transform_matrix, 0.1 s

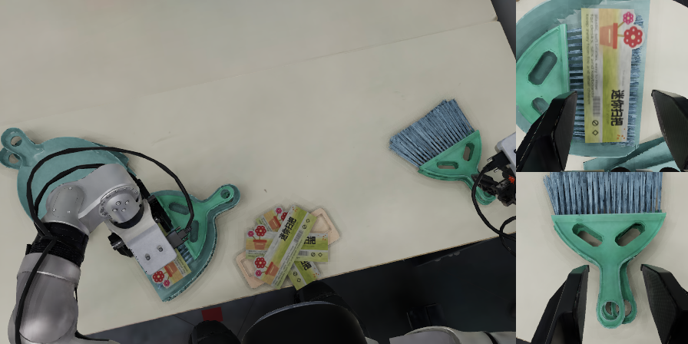R 237 -384 76, 57 20 -80, 32 -95 -1, 40. L 249 173 92, -28 -4 -96, -36 93 6, 56. Camera 88 38 937, 26 -6 -96, -23 -97 0
right matrix: 0.758 0.318 0.569 0.237 0.246 -0.948 0.203 -0.384 0.604 -0.014 -0.797 0.076; gripper: 0.040
left matrix: -0.889 -0.365 -0.277 0.249 -0.368 0.929 -0.042 0.173 0.273 0.064 -0.960 0.092; gripper: 0.056

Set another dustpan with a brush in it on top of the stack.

right matrix: 0.758 0.319 0.570 0.238 0.245 -0.948 0.204 -0.384 0.605 -0.015 -0.796 0.076
left matrix: -0.823 -0.512 -0.247 0.259 -0.508 0.857 -0.085 0.190 0.256 0.055 -0.965 0.090; gripper: 0.050
